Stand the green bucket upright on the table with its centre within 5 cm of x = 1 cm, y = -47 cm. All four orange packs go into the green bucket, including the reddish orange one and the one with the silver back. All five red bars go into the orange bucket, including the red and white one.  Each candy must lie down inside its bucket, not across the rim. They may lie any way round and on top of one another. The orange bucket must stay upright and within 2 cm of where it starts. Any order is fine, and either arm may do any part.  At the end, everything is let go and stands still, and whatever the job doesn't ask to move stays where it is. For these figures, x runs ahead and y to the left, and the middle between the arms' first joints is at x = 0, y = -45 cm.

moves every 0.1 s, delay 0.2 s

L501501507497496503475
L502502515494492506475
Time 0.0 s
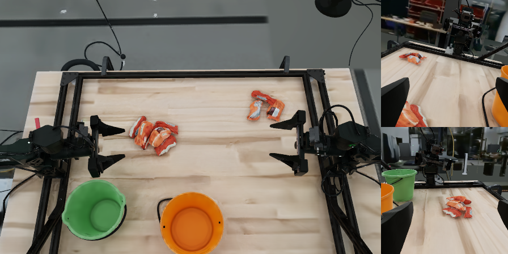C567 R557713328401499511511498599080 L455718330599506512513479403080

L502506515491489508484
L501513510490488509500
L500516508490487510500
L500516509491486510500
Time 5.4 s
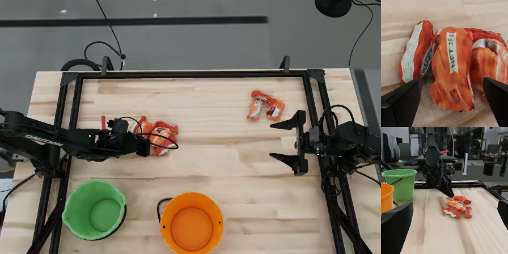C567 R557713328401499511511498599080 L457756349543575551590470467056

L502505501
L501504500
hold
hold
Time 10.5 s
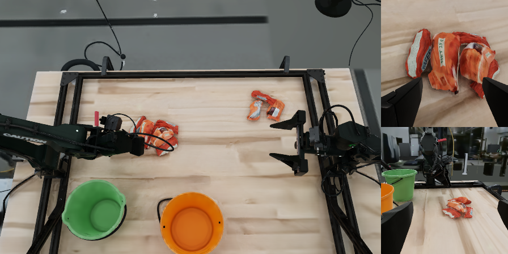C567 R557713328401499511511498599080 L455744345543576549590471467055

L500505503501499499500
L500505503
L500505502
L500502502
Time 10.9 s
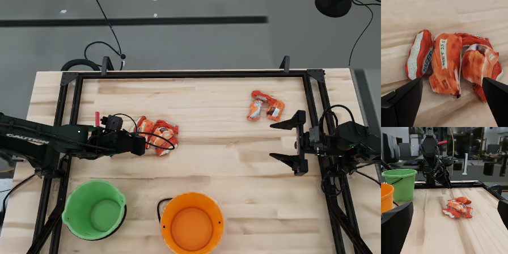C567 R557713328401499511511498599080 L455746346544575550589470467055

hold
hold
hold
hold
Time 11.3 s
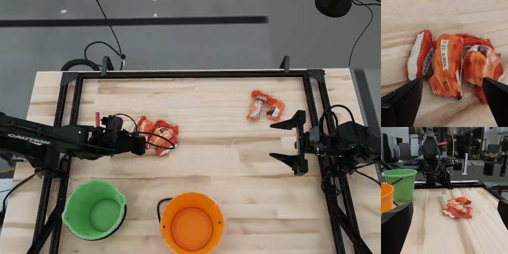C567 R557713328401499511511498599080 L455746347543575550590470467055

L500502501501500500494
L501504501501501500494
L501505502
L500505503
L500505502
L500505502500501501500
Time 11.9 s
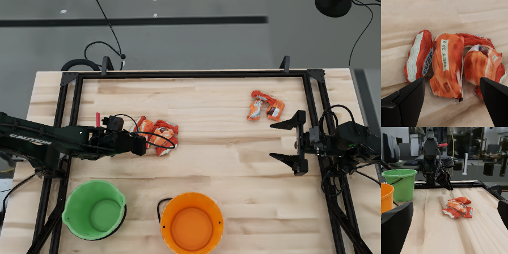C567 R557713328401499511511498599080 L455748348544574551589470466050

L501504502
L501504502
L501505502
L501505502500501501500
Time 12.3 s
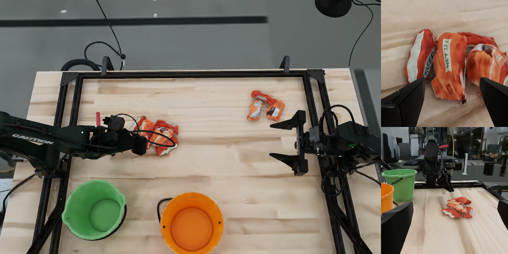C567 R557713328401499511511498599080 L455750348544575550589471466050

L500505502
L500504502
L500505502
L501505501
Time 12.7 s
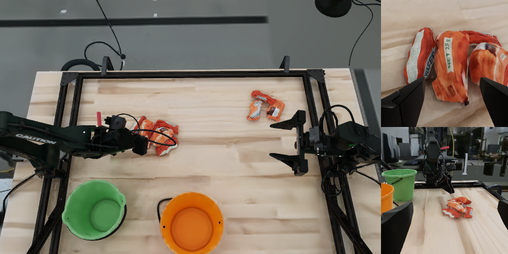C567 R557713328401499511511498599080 L456752349544575550589471465050

L501505501500501500500
L500505501
L501504502
L501504501
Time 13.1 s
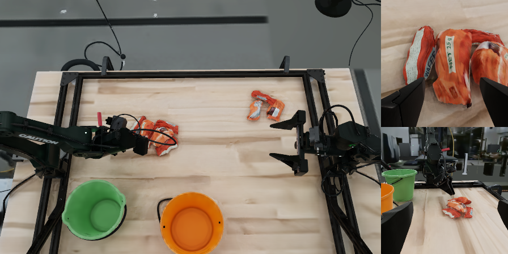C567 R557713328401499511511498599080 L456754350544575549589472464050

L501505501
L500505501
L500505501
L501505501
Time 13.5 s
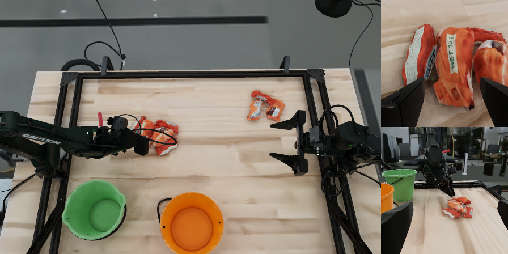C567 R557713328401499511511498599080 L456755350544575549589471464050

L501505500
L501505500
L501505500
L501505501
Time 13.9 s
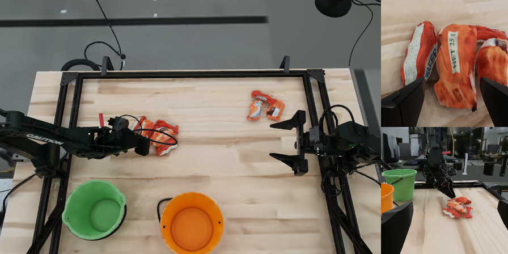C567 R557713328401499511511498599080 L457757350544575549589472464050

L501506500
L501505500
L501504500
L501505500
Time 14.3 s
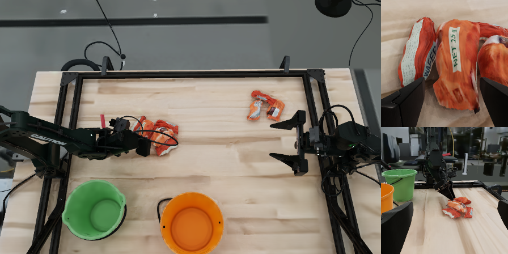C567 R557713328401499511511498599080 L457759350544575549589471464050

L501505500
L500505500
L500503500
hold
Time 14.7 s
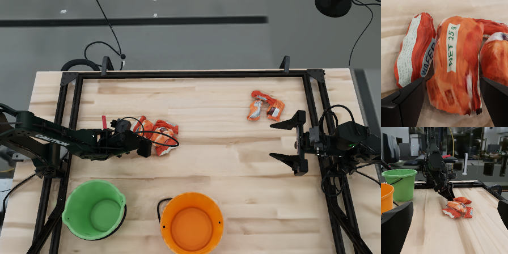C567 R557713328401499511511498599080 L458761350544575549589472464050

hold
hold
L500499502500501498500
L500498504499502497500
L499498504499502497500
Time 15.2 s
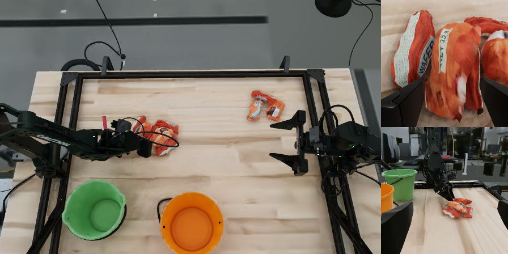C567 R557713328401499511511498599080 L458761350545575549589471464050

L500498503498502496500
L501498504498502496500
L501498504498502496500
L501499504499503496500
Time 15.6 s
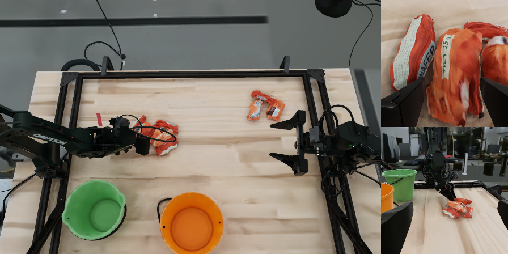C567 R557713328401499511511498599080 L458761352550574546586465462050

L501500504498503496500
L502500504498502496500
L501501502
L500502500
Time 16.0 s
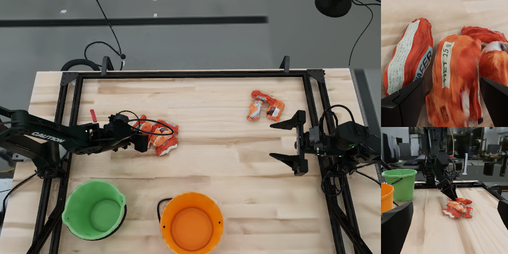C567 R557713328401499511511498599080 L459760354555572542582460461050

L500503499
L500503500
L500503500
L500503500
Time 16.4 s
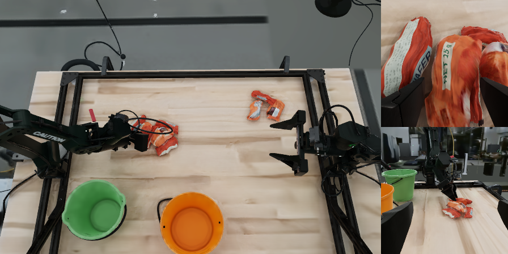C567 R557713328401499511511498599080 L459761354556572542582459460050

hold
L500500500
hold
hold
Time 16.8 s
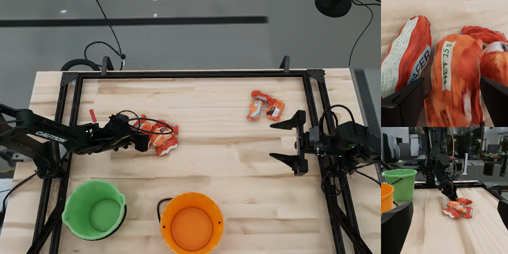C567 R557713328401499511511498599080 L459762354556571542582459460049

hold
L500500500500500500460
L500500500500500500460
L500500501500500500460
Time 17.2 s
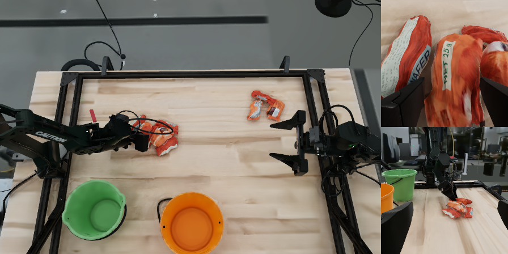C567 R557713328401499511511498599080 L459762354556571542582459460043

L500500500500500500460
L500500500500500500460
hold
hold
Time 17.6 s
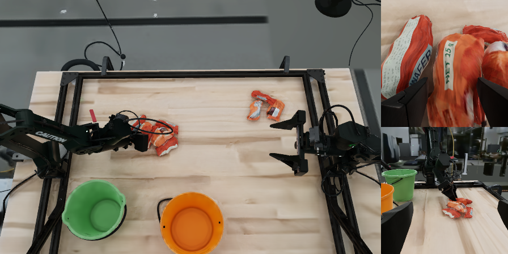C567 R557713328401499511511498599080 L459762354556572542582459460043

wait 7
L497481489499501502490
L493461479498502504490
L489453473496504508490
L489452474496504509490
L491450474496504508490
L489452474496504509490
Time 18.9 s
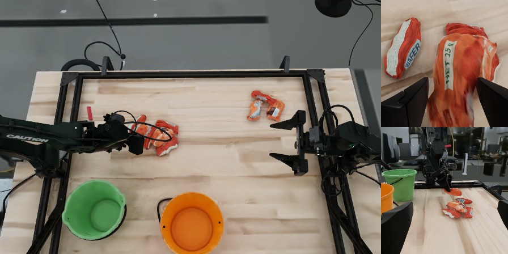C567 R557713328401499511511498599080 L456745344551578536584465457043

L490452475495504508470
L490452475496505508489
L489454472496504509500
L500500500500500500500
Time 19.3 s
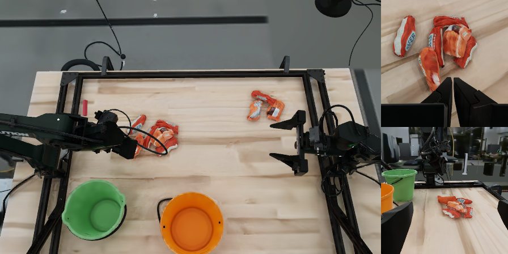C567 R557713328401499511511498599080 L452725334543585529585472454000

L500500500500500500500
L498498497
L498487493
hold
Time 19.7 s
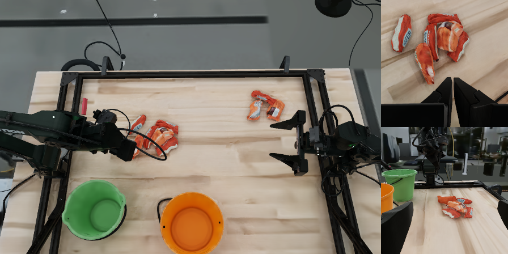C567 R557713328401499511511498599080 L450720330541587527585475453000

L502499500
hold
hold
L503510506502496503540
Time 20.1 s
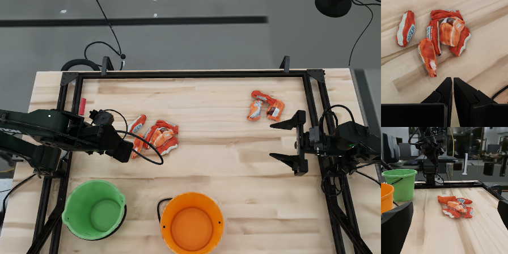C567 R557713328401499511511498599080 L450721331541587527585475454000

L505520511504493505540
L504530511505491507534
L503535507506490508515
L501525504504492506500
L501523504504493505500
